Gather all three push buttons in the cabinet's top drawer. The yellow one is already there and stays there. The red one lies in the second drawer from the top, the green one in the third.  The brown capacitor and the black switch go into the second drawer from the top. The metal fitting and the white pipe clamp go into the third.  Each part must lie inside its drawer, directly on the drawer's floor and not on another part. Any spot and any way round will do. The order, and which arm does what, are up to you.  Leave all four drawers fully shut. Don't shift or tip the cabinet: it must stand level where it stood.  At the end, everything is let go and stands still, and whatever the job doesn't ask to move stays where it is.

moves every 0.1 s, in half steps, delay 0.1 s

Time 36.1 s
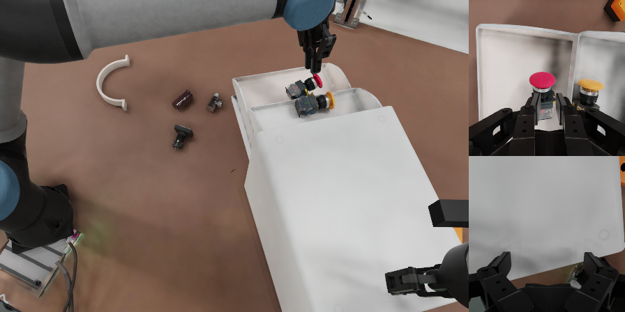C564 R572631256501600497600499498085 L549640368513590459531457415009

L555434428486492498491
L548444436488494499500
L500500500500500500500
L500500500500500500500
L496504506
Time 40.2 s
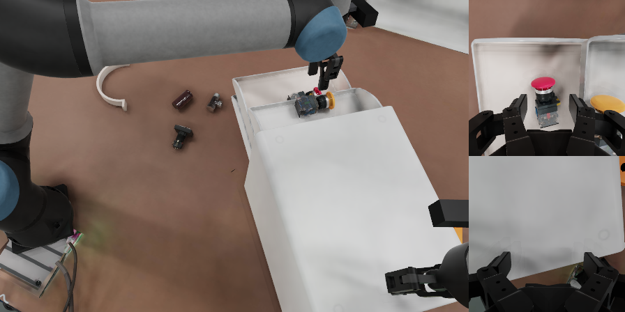C564 R572631256501600497600499498085 L552653367506597475523474406050

L506498475
L504496480
L498488501
L494480520
L492470535502500499492
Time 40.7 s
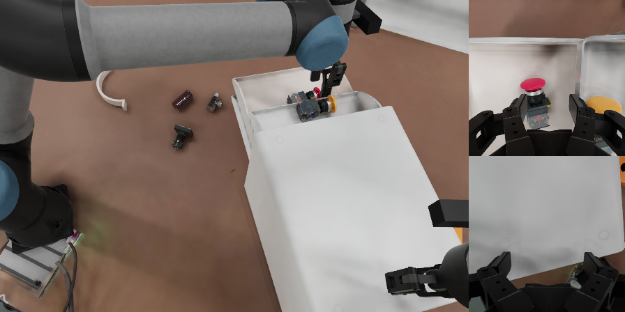C564 R572631256501600497600499498085 L553653365506597475523474406050

L491468537502500499492
L495478527500500500492
L497490512
L499498503
L499496503
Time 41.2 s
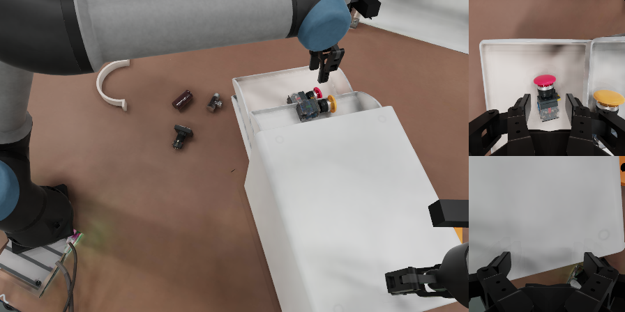C564 R572631256501600497600499498085 L551649370506597475523474406042

L499496503
L499496503
hold
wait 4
L497506499497496499500
L497516497495494498500
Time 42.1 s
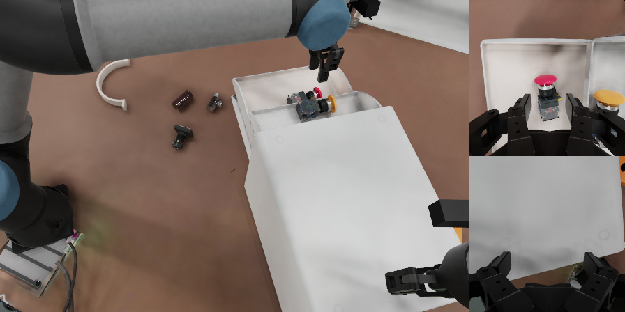C564 R572631256501600497600499498085 L551649370506597475524474406042

L494522496494492496500
L494522496494492496500
L494522496495490498500
L494522496493490499500
L496524495493492499500
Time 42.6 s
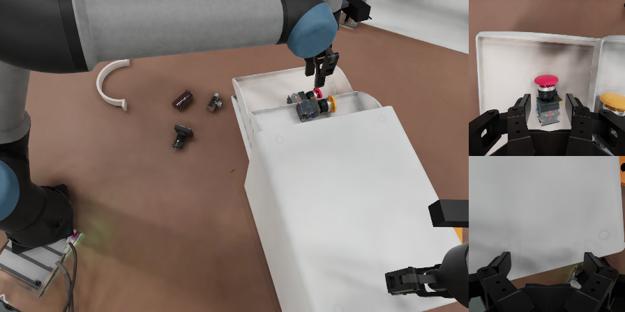C564 R572631256501600497600499498085 L550654369509595471529469409042

L496524495493492499500
L498526492497494499500
L500532491
L501532488
L503532488
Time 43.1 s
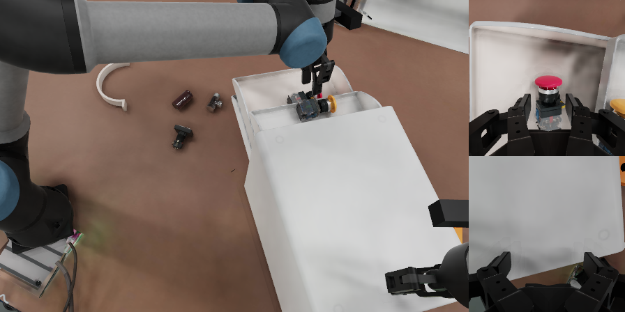C564 R572631256501600497600499498085 L550659368512594468533466412042

L503534488
L505536487
L504526489
L503516492498502501460
L500508496498502501460
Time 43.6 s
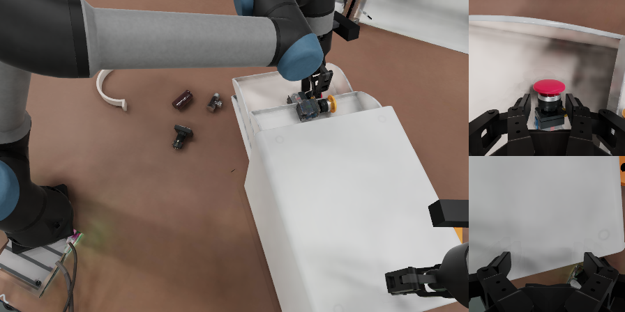C564 R572631256501600497600499498085 L550664366512594468532466412042

L500506496498500501460
L501504497501500502473
L501500497501500502474
L501498497501500502474
L497480503
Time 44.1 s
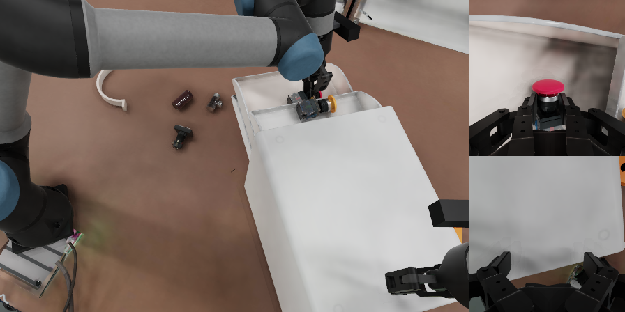C564 R572631256501600497600499498085 L550664366512594468532466412026

L496462511
L494446516
L495444518
L497462512
L500482504
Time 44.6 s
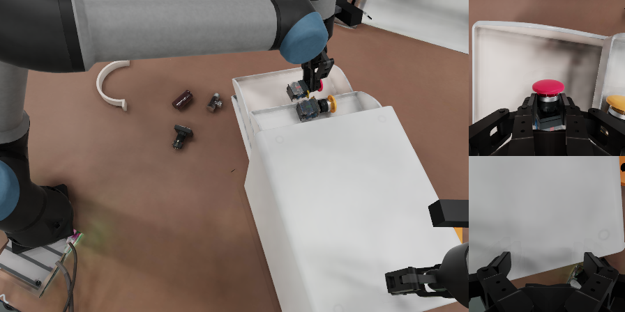C564 R572631256501600497600499498085 L549656369511594468533466412026

hold
hold
L476472487495494498490
L418420461480482496490
L364378435468470493490
L371392436471472494490
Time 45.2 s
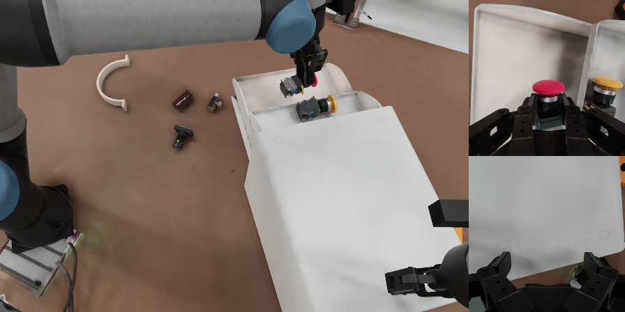C564 R572631256501600497600499498085 L540647365515591462538459417026

L430444464485486496490
L482486490
hold
hold
hold
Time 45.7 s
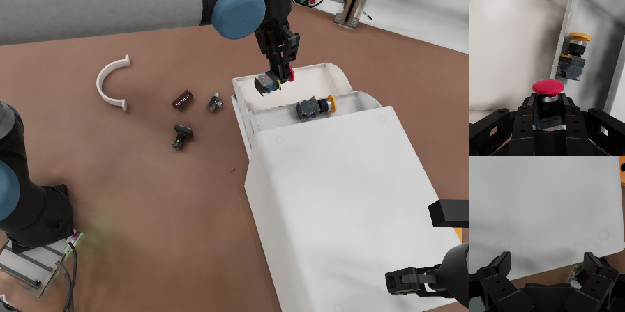C564 R572631256501600497600499498085 L528636359521587455544451425026

L512502459
L531502385
L534502354
L522500404
L506498469
hold
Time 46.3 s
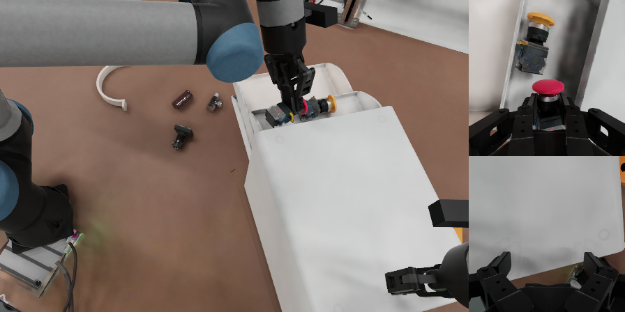C564 R572631256501600497600499498085 L533636340521587455544451425026

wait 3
L501510493
L506522489
L506520489
L506522489
L505526487
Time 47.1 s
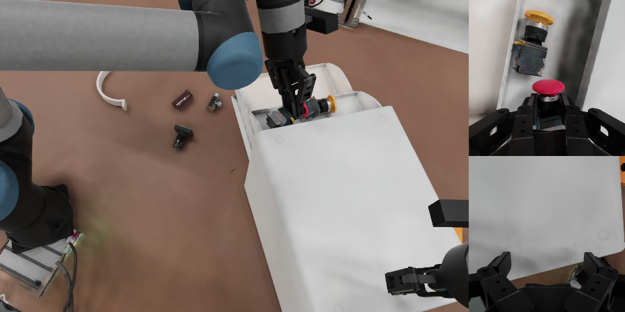C564 R572631256501600497600499498085 L533639338521587455544451425026

L506526489
L506526489
L507528486
L505528487
L505520491
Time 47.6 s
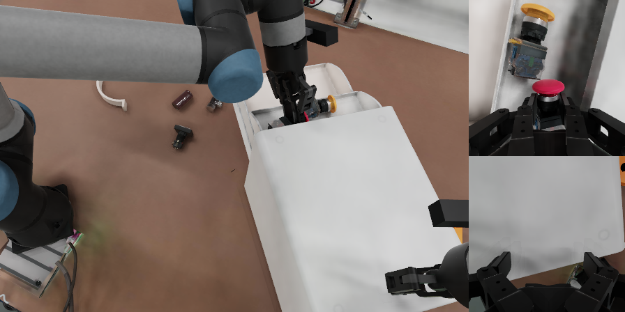C564 R572631256501600497600499498085 L534644335521587455544451425026

L502516495
L503512497501500502514
L501508497501500502512
L502504499501500502512
L501504497498500501507
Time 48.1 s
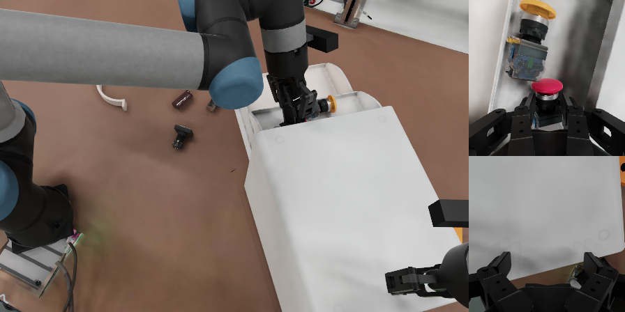C564 R572631256501600497600499498085 L535646335521587456544451424038

L498486505
L494468516
L491448533505506502500
L489442543510512502500
L490446551514516502500
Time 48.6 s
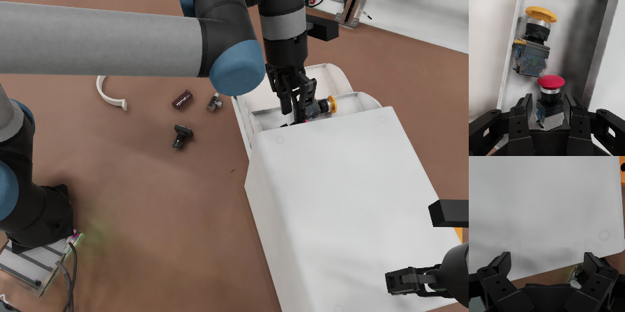C564 R572631256501600497600499498085 L533638339518589457542454422038

L491456553514514502500
L496474535509508500500
L499490516
hold
hold
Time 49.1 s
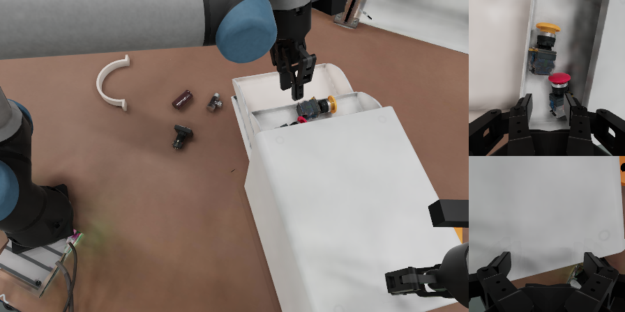C564 R572631256501600497600499498085 L532633345515591462537459417038

hold
L503514525503502501500
L505550583509508500500
L502596658516514501500
L488632714521520503500
L469644730520520506500
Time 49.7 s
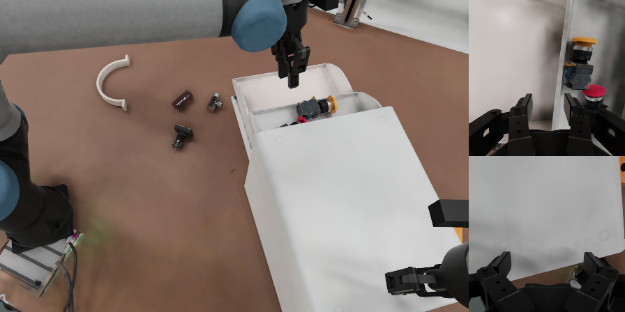C564 R572631256501600497600499498085 L532643364513593467533464412038

L457632704516520506500
L463594640511514504500
L482546566505508502500
L495514518
hold
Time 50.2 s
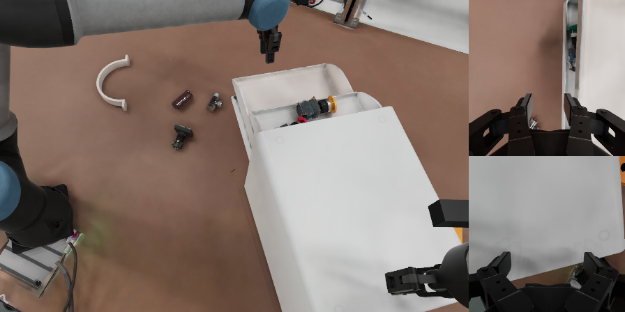C564 R572631256501600497600499498085 L525665397506597475523474406038

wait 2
L501512497
L502520495
L506522484
L506520475
L507514477
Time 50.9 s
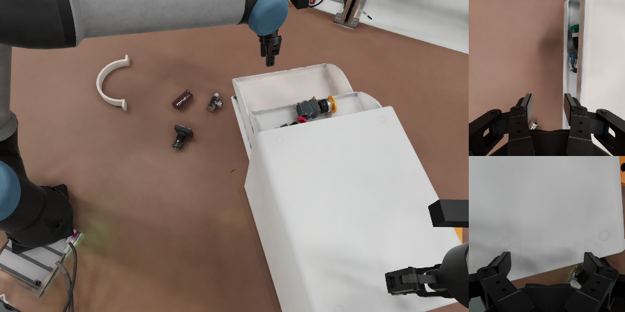C564 R572631256501600497600499498085 L526668396506597475523474406038

L506506475
L509498472
L507498464
L510498465
L509498463
